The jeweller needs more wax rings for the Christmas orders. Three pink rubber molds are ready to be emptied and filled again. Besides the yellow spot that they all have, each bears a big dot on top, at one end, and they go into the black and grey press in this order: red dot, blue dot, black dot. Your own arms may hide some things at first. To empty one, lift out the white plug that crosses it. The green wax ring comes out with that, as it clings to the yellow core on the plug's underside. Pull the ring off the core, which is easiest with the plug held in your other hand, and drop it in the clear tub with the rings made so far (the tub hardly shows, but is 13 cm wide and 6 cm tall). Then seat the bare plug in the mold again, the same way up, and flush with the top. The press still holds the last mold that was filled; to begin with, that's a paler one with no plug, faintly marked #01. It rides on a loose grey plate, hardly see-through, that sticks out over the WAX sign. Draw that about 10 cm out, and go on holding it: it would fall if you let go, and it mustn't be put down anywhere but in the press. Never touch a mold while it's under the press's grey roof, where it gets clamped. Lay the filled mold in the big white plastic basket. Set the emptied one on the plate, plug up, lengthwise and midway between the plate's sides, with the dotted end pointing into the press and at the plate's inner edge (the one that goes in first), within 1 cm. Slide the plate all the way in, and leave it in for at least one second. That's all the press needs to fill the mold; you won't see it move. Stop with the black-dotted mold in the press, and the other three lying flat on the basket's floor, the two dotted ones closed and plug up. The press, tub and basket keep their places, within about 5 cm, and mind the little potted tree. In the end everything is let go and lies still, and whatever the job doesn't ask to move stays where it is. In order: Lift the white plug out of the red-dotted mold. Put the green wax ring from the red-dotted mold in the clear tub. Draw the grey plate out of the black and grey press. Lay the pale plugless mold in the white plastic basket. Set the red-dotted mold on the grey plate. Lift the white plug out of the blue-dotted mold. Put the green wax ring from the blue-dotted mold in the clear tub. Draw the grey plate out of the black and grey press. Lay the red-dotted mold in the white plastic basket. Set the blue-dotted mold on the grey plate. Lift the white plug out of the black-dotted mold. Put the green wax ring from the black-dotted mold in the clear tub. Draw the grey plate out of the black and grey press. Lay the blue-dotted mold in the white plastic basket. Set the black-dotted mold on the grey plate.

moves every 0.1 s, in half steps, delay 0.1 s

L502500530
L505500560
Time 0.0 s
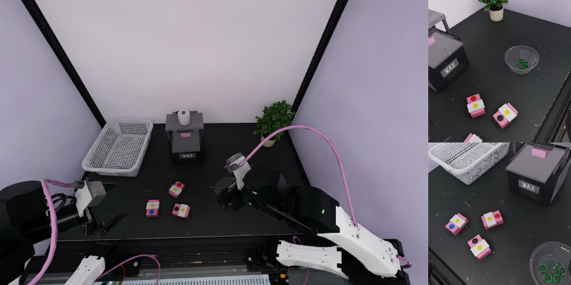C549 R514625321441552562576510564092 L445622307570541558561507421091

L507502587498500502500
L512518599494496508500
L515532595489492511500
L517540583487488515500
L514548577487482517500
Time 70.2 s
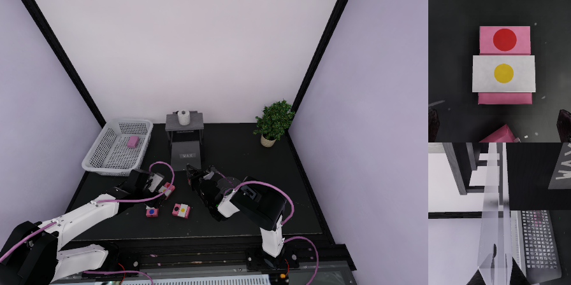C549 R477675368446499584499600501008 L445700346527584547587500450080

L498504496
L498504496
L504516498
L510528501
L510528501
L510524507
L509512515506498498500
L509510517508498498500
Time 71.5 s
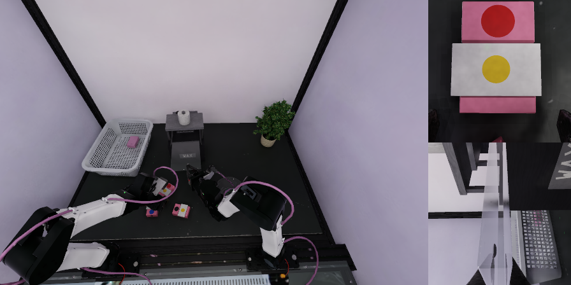C549 R477675368446499584499600501008 L446709346525586544587500450080

L505498510
L504496508
L504496508
L504496506
L504496504
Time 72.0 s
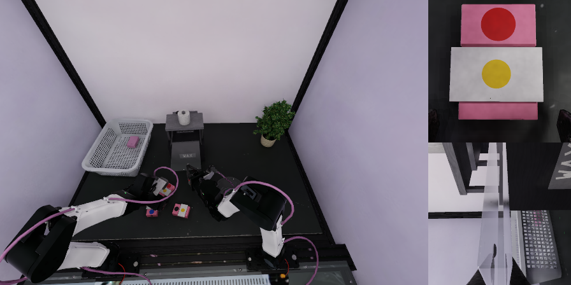C549 R477675368446499584499600501008 L447709346526585545587500450080

L502496504
L502496504
L502496504
L502496504
L502496504
L502496504
L502496504
L502498504
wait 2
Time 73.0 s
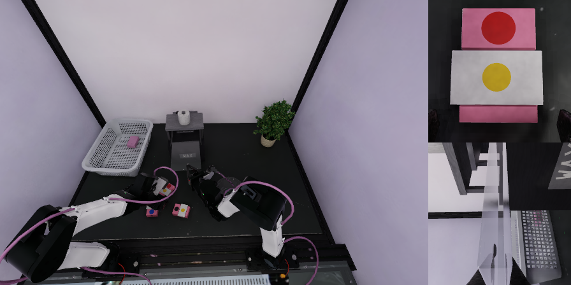C549 R477675368446499584499600501008 L447709347526585546587500450080

hold
hold
L500500500500500500492
L500500500500500500492
L500500500500500500484
L500500500500500500484
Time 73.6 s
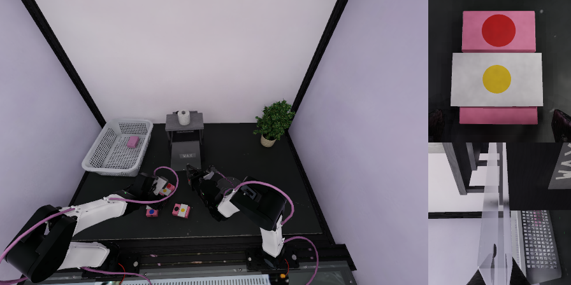C549 R477675368446499584499600501008 L447709347526585546587500450069

L500500500500500500484
L500500500500500500484
L500500500500500500484
L500500500500500500484
L500500500500500500484
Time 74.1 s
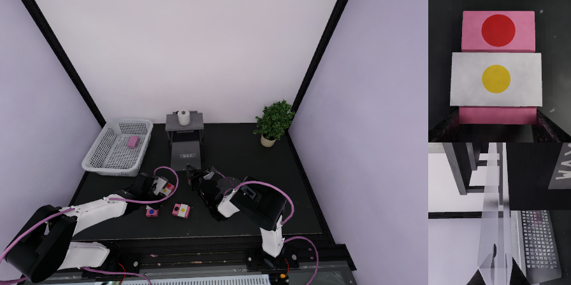C549 R477675368446499584499600501008 L447709347526585546587500450046

L500500500500500500492
L500500500500500500492
L500500500500500500492
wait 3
L500480500
L500460500
L484420503498492500490
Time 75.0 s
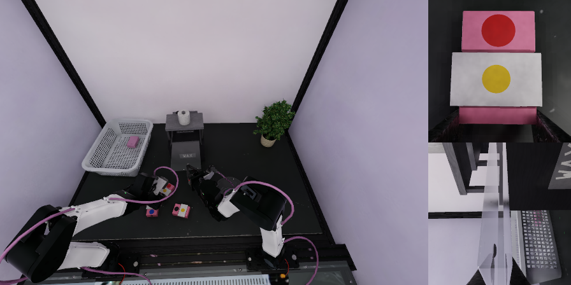C549 R477675368446499584499600501008 L447709346526585546587500450046

L469382510496484500490
L458348530498474500490
L448340537496466500490
L458352538492462504490
L470364536488460505490
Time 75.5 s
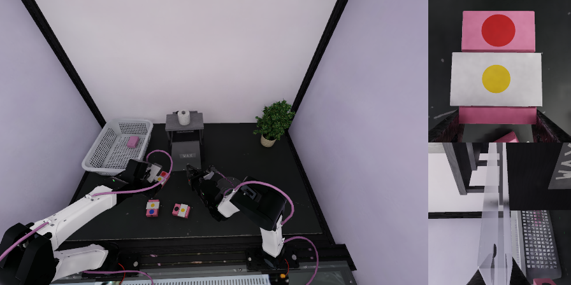C549 R477675368446499584499600501008 L443683354521584550592500461046

L505378546486458505490
L529394558486456505490
L547426553490460503490
L552448545492464504490
L546462539496464504490
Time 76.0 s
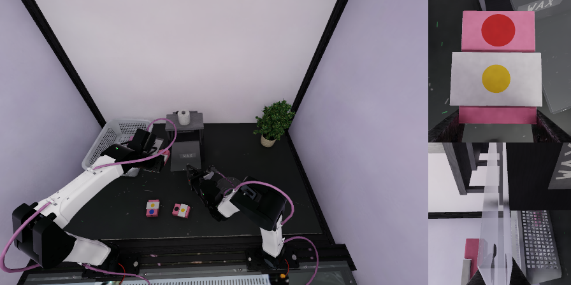C549 R477675368446499584499600501008 L451664366511586550598499480046

L528468530498470504490
L534470534502470502490
L540474536504470502490
L555472547506470502490
L546478539506476502490
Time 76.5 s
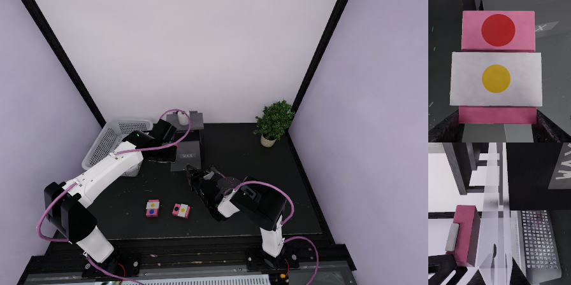C549 R477675368446499584499600501008 L463662374503587549600500494046

L542490536506474502490
L532494534508474504490
L536492540510474503490
L536494538510476503490
L517490523508482502490
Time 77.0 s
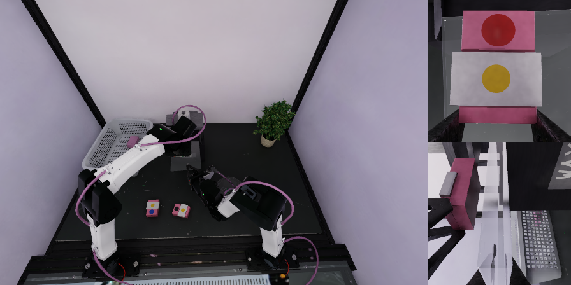C549 R477675368446499584499600501008 L474665381497586551600500505046

L499492520506486504490
L489494517506490504490
L489496519506492502490
L491500522506494502490
L491498524508494502490
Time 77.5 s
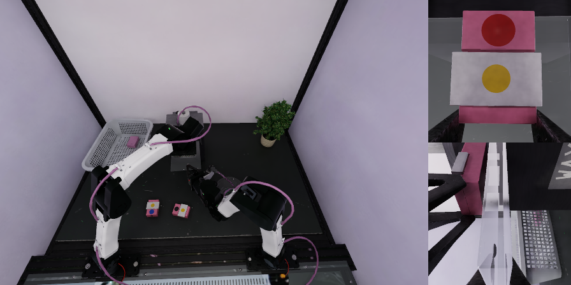C549 R477675368446499584499600501008 L476668383495586550600501509046

L491498524508494502490
L491502524506496502490
L487506523506496502490
L487506521506496502490
L485502519506496502490
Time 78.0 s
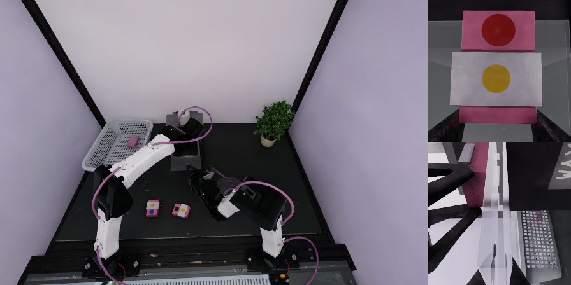C549 R477675368446499584499600501008 L477669385495586551600500509046

L483498515504496504490
L483494515504496504490
L481494513504496504490
L481494513504496504490
L481494513504496504490
L481494513504496504490
L481494513504496504490
L483494513504496504490
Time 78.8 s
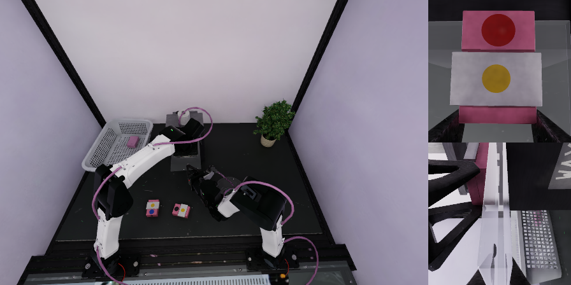C549 R477675368446499584499600501008 L477670385495585552600500509046

L487494509
L496494506
L500494504
L502494502
L502494502
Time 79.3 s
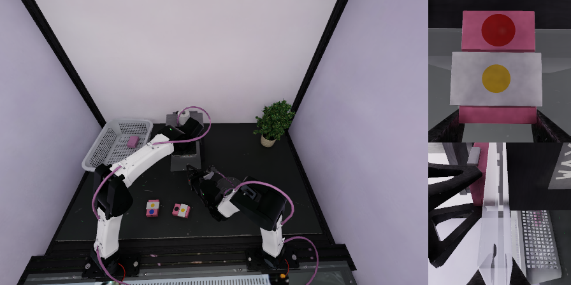C549 R477675368446499584499600501008 L475670386493585552599501511046

L502492502
L502492502
L502492502
L502492502
L502494502
L502492502
R500500500500500500506 L502492502502500500522
L502494502502500500522
L502492500502500500518
L502494500
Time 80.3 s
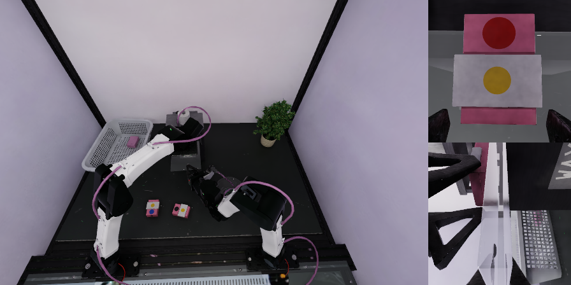C549 R477675368446499584499600501008 L475670387492584553599502511066

L504496498
L504496498
L503470482498502498500
L500444468496502498500
L498428456494502500500
L480442433486502501500
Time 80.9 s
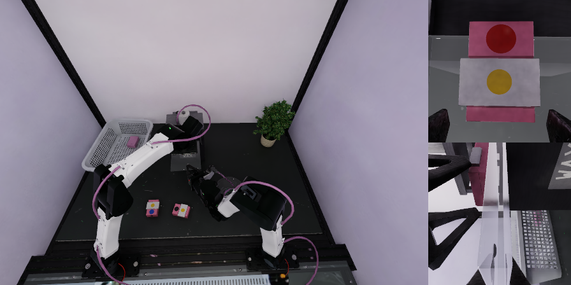C549 R477675368446499584499600501008 L474663387493584554599501512066

L463468410478504503500
L452490391472504504500
R505506514500502498500 L447496383470506500500
R508512529498504498500 L446498387472504496500
R512518541496506496500 L448508391472504494500
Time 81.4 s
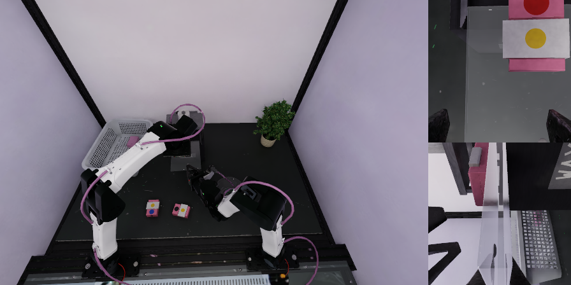C549 R478675369446499584499600500008 L466662374490589545599507510066

R507518550496506496500 L450522395472504494514
R503516554498506496500 L449530401470504494514
R499516554496504496500 L447534405470504494509
R499516554496504496500 L449536411472504492500
R499516554496504496500 L451542411472504492500
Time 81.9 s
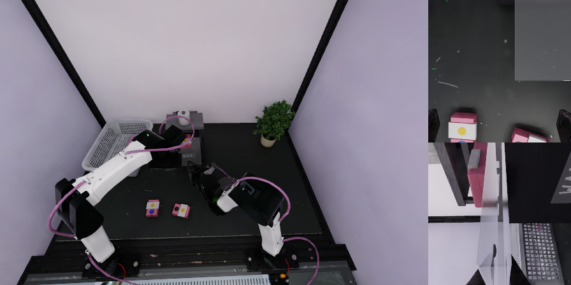C549 R478675376447498585498600501008 L456668359490594532599508508080

R499516554496504496500 L455544415472504490500
R499516554496502496500 L458548420473504488500
R499516554496502496500 L460552424475504489500
R499518552496502496500 L462554426475504489500
R497518552 L468558430475504487500
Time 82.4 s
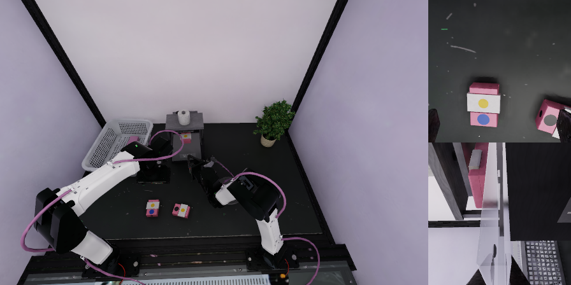C549 R477674384447498585498600501008 L446678346490598517599509507080

R497518552 L472562434475504487500
R499518552496502496500 L474566436475504485500
R499518550496502496500 L483570447477504485500
R499518546496502496500 L492564460483504485500
R500518542496502494500 L502556470487504487500
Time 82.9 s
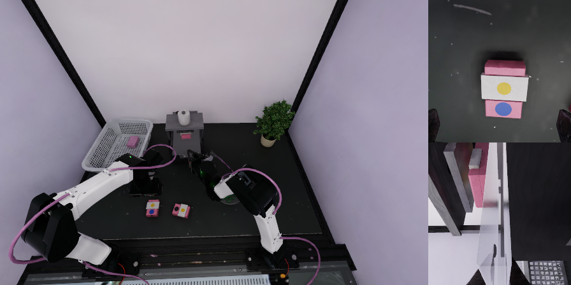C549 R476674391447498585497600501008 L438691338493600505600507507080

R500520536496502494500 L507548474489504487500
R500520532496502494500 L507540476489502489500
R500520528 L505534476489502489500
R501518522 L503526476488500491500
R501518520 L503518476488500493500
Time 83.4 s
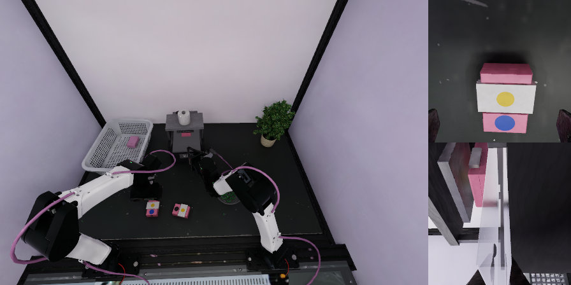C549 R476674394447498585497600500008 L438697337496600504600503506080

R501512518500502496500 L505512476488500495500
R499508516 L505512474488502495500
R497502514502500498500 L503510474486502495500
R495496512 L504510472486502495500
R493492510504500500500 L504510472486500495500
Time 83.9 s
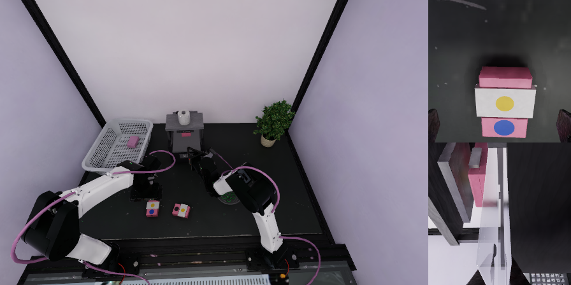C549 R476674394447498585497600500008 L438698338497600505600503506080

R494490508 L504510472486500495500
R494492508 L504510472486500495500
R494490508 L504510472486500495500
R494490508 L504510472486500495500
R494492508 L504508472488500495500
R494492508 L501508474488500497500
R494490508 L499506478490500499500
